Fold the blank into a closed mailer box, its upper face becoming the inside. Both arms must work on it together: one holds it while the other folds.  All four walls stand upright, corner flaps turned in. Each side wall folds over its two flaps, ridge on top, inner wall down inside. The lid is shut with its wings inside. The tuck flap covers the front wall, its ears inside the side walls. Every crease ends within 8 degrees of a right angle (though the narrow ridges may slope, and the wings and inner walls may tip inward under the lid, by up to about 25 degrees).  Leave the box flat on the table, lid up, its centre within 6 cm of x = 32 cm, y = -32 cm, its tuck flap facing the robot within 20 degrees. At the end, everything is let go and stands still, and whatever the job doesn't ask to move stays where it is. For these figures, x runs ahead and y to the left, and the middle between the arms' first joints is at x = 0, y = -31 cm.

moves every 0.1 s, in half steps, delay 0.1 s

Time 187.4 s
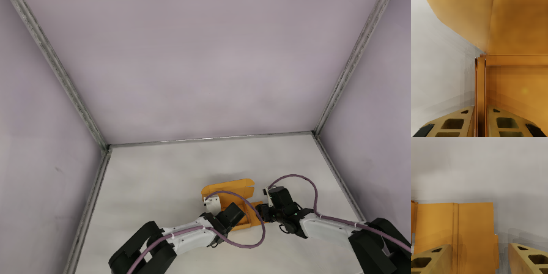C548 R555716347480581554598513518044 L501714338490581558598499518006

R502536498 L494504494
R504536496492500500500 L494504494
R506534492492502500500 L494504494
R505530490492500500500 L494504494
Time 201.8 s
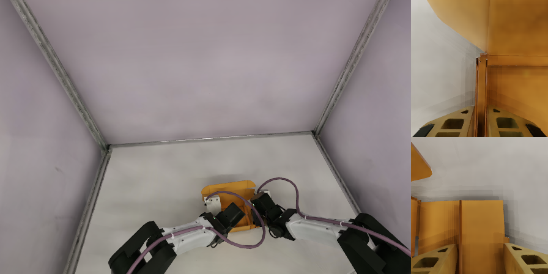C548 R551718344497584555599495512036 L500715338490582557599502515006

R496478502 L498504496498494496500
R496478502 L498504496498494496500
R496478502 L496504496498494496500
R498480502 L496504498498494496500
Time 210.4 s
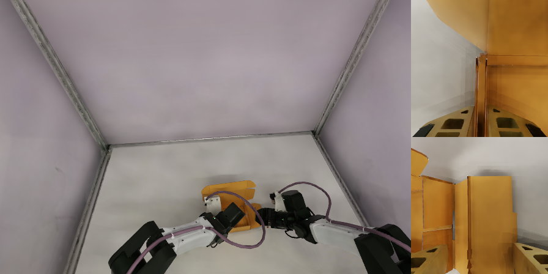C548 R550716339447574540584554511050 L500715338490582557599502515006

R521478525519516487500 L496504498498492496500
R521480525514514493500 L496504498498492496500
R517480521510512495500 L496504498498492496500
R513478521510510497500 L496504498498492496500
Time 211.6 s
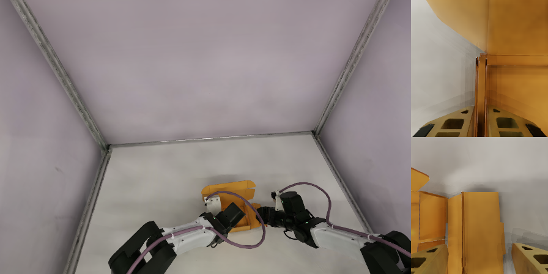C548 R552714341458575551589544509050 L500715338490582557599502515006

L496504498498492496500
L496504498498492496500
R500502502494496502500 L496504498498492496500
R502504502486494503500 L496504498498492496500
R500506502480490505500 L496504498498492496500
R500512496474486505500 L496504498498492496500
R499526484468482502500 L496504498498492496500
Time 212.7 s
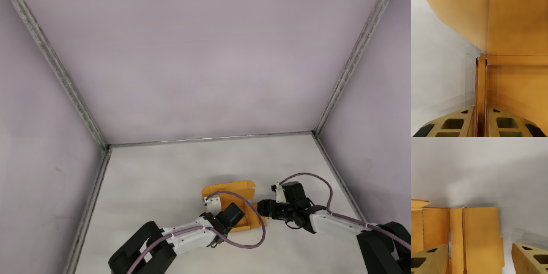C548 R553713345453577543587548508050 L500715338490582557599502515006

R496538472482490501500 L496504498498492496500
R491534473484492499500 L496504498498492496500
R487528475486492501500 L496504498498492496500
R485524477488494501500 L496504498498492496500
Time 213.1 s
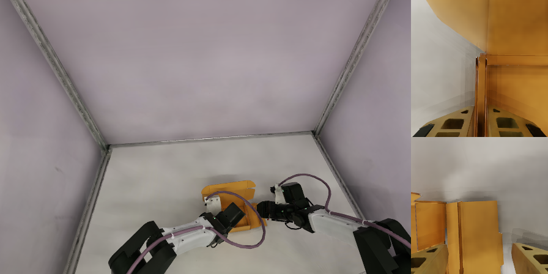C548 R552715344453578540587549508050 L500715338490582557599502515006

R483524477488494501500 L496504498498492496500
R479524477488494501500 L496504498498492496500
R479524479488494499500 L496504498498492496500
R485524481488496499500 L496504498498492496500
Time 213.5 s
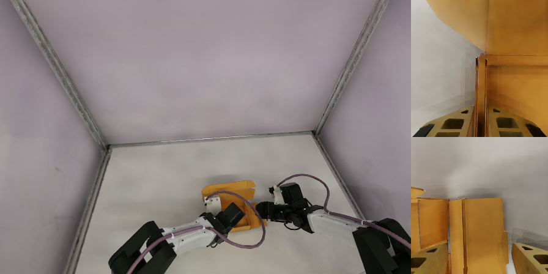C548 R551715343452579539587549509050 L500715338490582557599502515006

R489522485490498499500 L496504498498492496500
R495520488490498499500 L496504498498492496500
R495520490490498499500 L496504498498492496500
R497520488492498500500 L496504498498492496500
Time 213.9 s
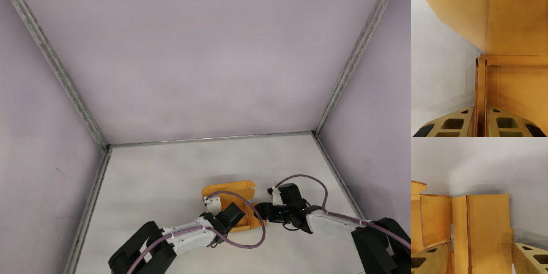C548 R550715343451579538587549509050 L500715338490582557599502515006

R497520490492498500500 L496504498498492496500
R495514490494498500500 L496504498498492496500
R494510492 L496504498498492496500
R496506494 L496504498498492496500
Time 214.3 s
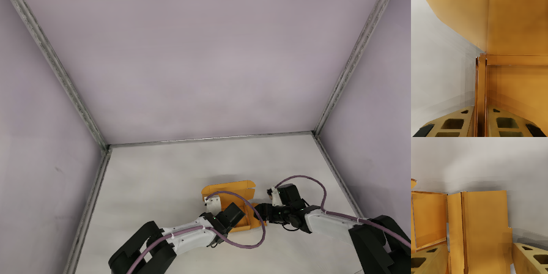C548 R550717342452580536587549508050 L500715338490582557599502515006

R498506494 L496504498498492496500
R500506494 L496504498498492496500
R500506494 L496504498498492496500
R500506494 L496504498498492496500
R500506494 L496504498498492496500
R500506494 L496504498498492496500
R500506494 L496504498498492496500
R500506494 L496504498498492496500
R500506494 L496504498498492496500
R498506494 L496504498498492496500
R494504494 L496504498498492496500
R492502494 L496504498498492496500
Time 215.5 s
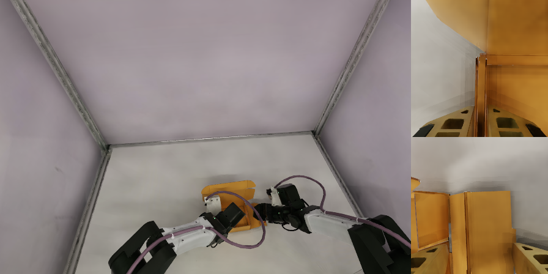C548 R549717342451579536586550508050 L501715338490582557599502515006

R494500494 L496504498498492496500
R496494494 L496504498498492496500
R498490494 L496504498498492496500
R498486494 L496504498498492496500
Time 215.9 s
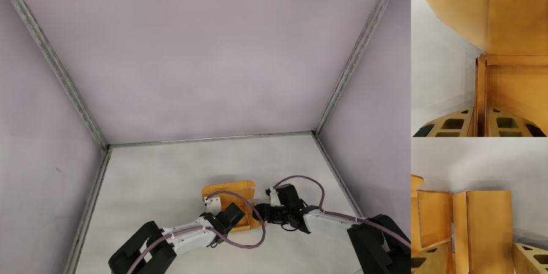C548 R548717342451579536586550509050 L501715338490582557599502515006

R500480496 L496504498498492496500
R500474496 L496504498498492496500
R500468498 L496504498498492496500
R500466500 L496504498498492496500
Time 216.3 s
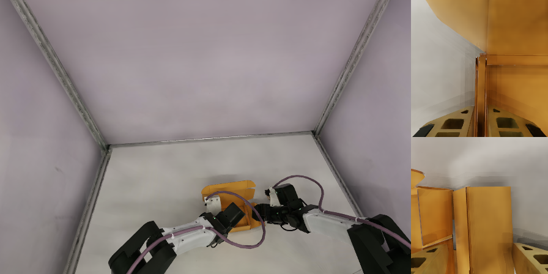C548 R548717341451580534586550508050 L501715338490582557599502515006

R500462502 L496504498498492496500
R498456506 L496504498498492496500
R495452510506500500500 L496504498498492496500
R495448512508500500500 L496504498498492496500
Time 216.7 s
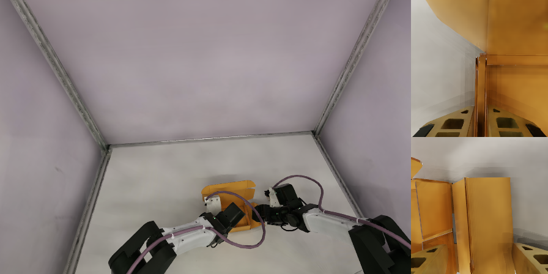C548 R547716340452582531587549506050 L501715338490582557599502515006

R495450514510502501500 L496504498498492496500
R497454510510502501500 L496504498498492496500
R499458510510502501500 L496504498498492496500
R501460514510502501500 L496504498498492496500
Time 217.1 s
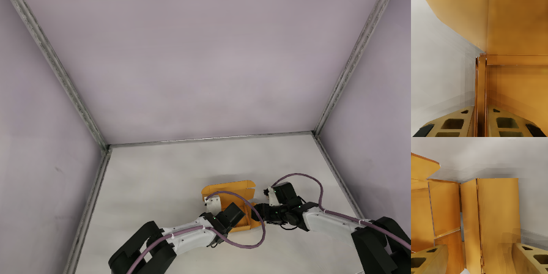C548 R546715339451582530587549506050 L501715338490582557599502515006

R501460514510502501500 L496502498498492496500
R501460516512502501500 L496504498498492496500
R501460516512502501500 L496504498498492496500
R501466514510502501500 L496504498498492496500
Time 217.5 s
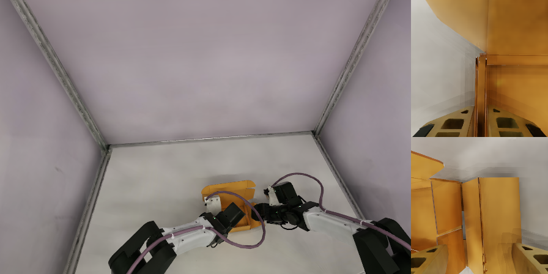C548 R546713340451582531587549507050 L501715338490582557599502515006

R501480510506502500500 L496504498498492496500
R504496504 L496504498498492496500
R504504500 L496504498498492496500
R504504500 L496504498498492496500
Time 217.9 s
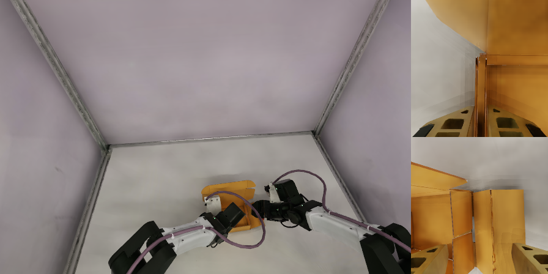C548 R546709341451580534586550508050 L501715338490582557599502515006

L496504498498492496500
L496504498498492496500
L496504498498492496500
R502504500507502490472 L496504498498492496500
R500504500513504483472 L496504498498492496500
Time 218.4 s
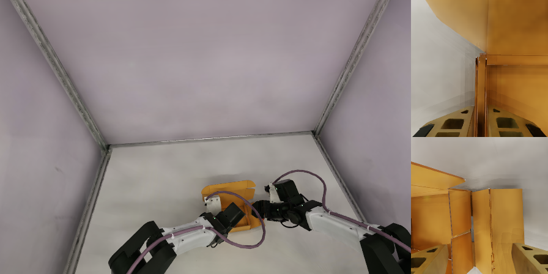C548 R546709341452581534587549508044 L501715338490582557599502515006

R500504500517506477485 L496504498498492496500
R502502498521506475500 L496504498498492496500
R508504500523508473500 L496504498498492496500
R512508503524510471500 L496504498498492496500
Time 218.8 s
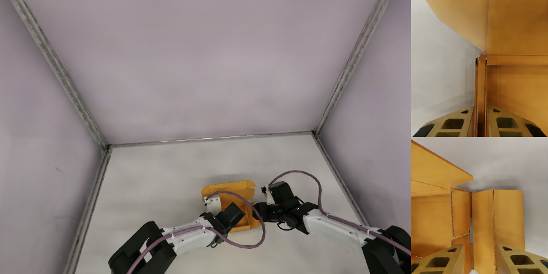C548 R545709341460583539592539511023 L501715338490582557599502515006

R512508507526510471500 L496504498498492496500
R512504509528512471500 L496502498498492496500
R513506511523510475500 L496504498498492496500
R515508511517508479500 L496504498498492496500
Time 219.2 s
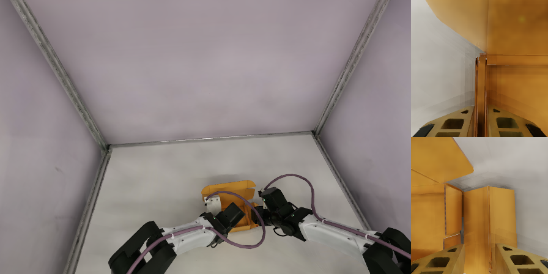C548 R545710340472584546596525512023 L501715338490582557599502515006

R519512513513508483500 L496504498498492496500
R518518509511504483500 L496504498498492496500
R512524505507502486500 L496504498498492496500
R508528502505500490500 L496504498498492496500
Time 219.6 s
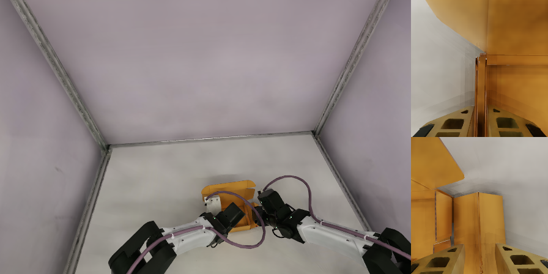C548 R547710341481583553598515511023 L501715338490582557599502515006

R506532502502500492500 L496504498498492496500
R506532500502498494500 L496504498498492496500
R504528498502498494500 L496504498498492496500
R504524498 L496504498498492496500
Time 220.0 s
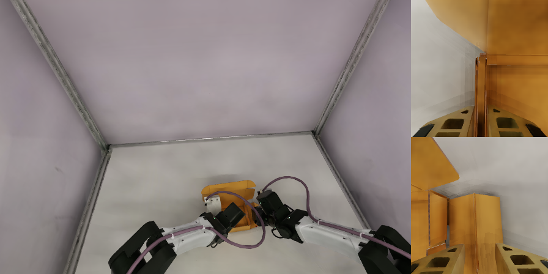C548 R548712342483583553599514510023 L501715338490582557599502515006

R504522498 L496504498498492496500
R504522498 L496504498498492496500
R504522498 L496504498498492496500
R504522498 L496504498498492496500
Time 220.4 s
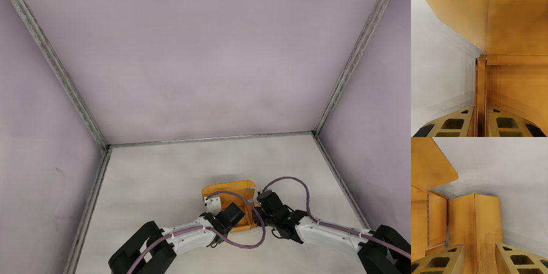C548 R548712342483583554599514510023 L501715338490582557599502515006

R502518498 L496504498498492496500
R500508500 L496504498498492496500
L496504498498492496500
L496502498498492496500
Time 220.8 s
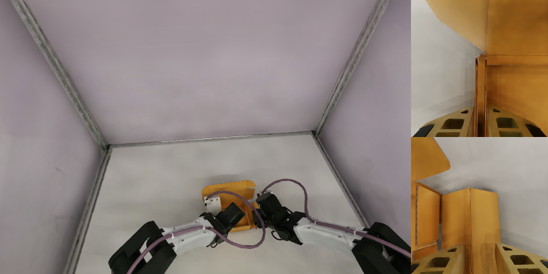C548 R548715341485583554599511511023 L501715338490582557599502515006

L496504498498492496500
L496504498498492496500
L496504498498492496500
L496504498498492496500
R500504498 L496502498498492496500
R500508500 L496504498498492496500
R502510500 L496504498498492496500
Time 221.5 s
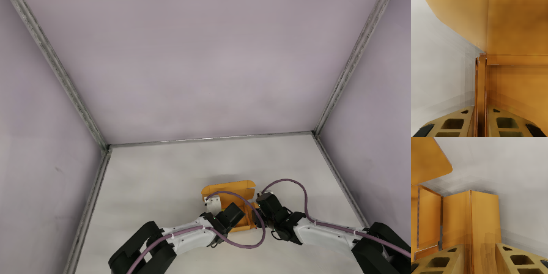C548 R548714342485582554599511511023 L501715338490582557599502515006

R504508502 L496504498498492496500
R508504502 L496504498498492496500
R510502505 L496502498498492496500
R512504505 L496504498498492496500
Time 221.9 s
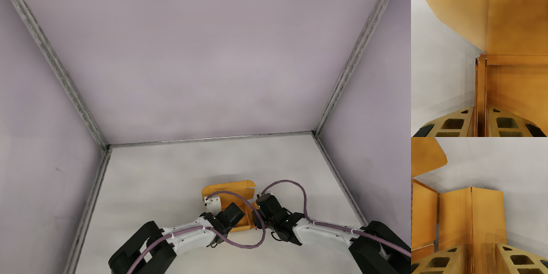C548 R549716341485583554599510512023 L501715338490582557599502515006

R514506505 L496504498498492496500
R516506507502500494500 L496502498498492496500
R516506507503500488500 L496504498498492496500
R516508509503500488500 L496504498498492496500
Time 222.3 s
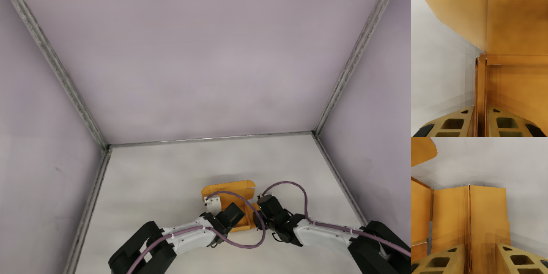C548 R550717341486583554599509513023 L501715338490582557599502515006

R518508509502502492500 L496504498498492496500
R520506509503504488500 L496502498500492496500
R520508507503504482500 L496504498498492496500
R524510507503504484500 L496504498498492498500
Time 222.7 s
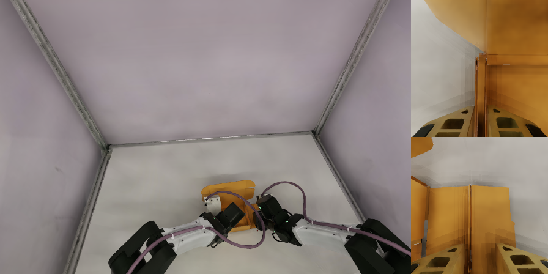C548 R550718341487583554599506514023 L501715338490582557599501515006

R530510508503506486500 L496502498498494498500
R530510508501506490500 L496502498498494498500
R534512506499506490500 L496504498498494498500
R538512506498508492500 L496504498498494498500
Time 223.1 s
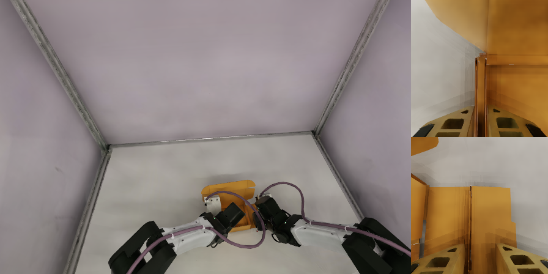C548 R550719341489583555599503516023 L501715338490582557599501515006

R540510506498508492500 L496504498498494498500
R538510504498510492500 L496502498500494498500
R538510504496510492500 L494504498498494498500
R538510502496510492500 L494504498
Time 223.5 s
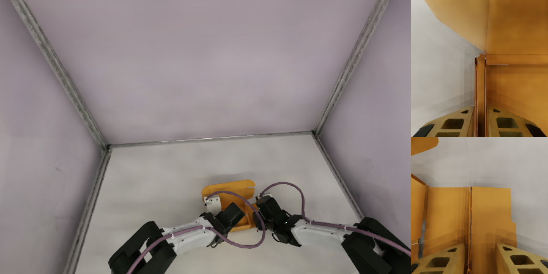C548 R550719342488582556599503517023 L501715338491582557599501515006

R538510502496510492500 L494504498
R538510502496510492500 L494502498
R536510500496510492500 L494502498
R530510498496508492500 L492504498
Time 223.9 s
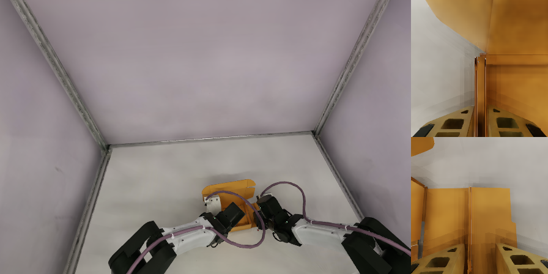C548 R551719343488582556599503516023 L501715338492582557599499516006

R526510495497506490500 L490504497
R506508492496500496500 L488502497
R487506487496494500500 L488502497
R483506487494492502500 L488502497
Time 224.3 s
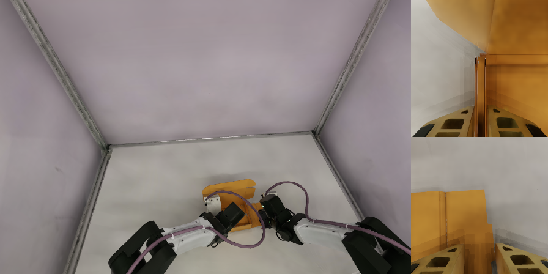C548 R557719344496582557600498510023 L502715338492582557599498516006

R483506487494492504500 L490502495
R485504489496494504500 L490502495
R484504491496494504500 L490502495
R484504491496494504500 L490502495
R484502491496494504500 L490502495
R486502493496496504500 L490504495
R488502493498496504500 L490502495
R490502493 L490502495
R492502496 L490502495
